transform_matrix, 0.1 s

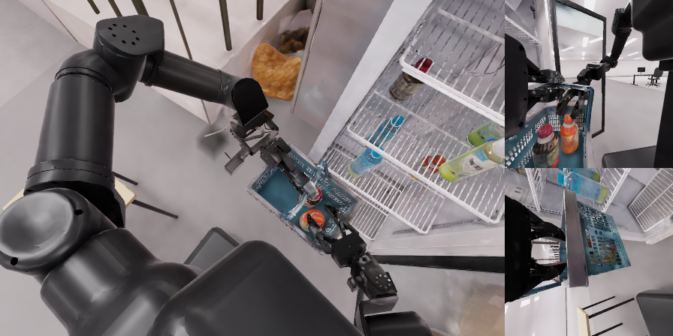R 333 -22 187, 35 80 -48, -92 40 0, 52. L 330 34 301, -14 -97 -18, 3 18 -98, 15. Camera 123 51 937, 24 20 -95, 64 -77 0
right matrix: -0.196 -0.915 0.352 0.333 -0.441 0.403 0.802 -0.022 -0.876 0.002 -0.482 0.187; gripper: 0.052
left matrix: -0.990 0.027 -0.141 0.330 0.144 0.181 -0.973 0.034 -0.001 -0.983 -0.183 0.301; gripper: 0.015

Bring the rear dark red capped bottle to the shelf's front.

right matrix: -0.175 -0.911 0.373 0.323 -0.381 0.412 0.828 -0.047 -0.908 0.003 -0.419 0.220
left matrix: -0.989 0.028 -0.142 0.329 0.145 0.179 -0.973 0.034 -0.001 -0.983 -0.181 0.301; gripper: 0.000
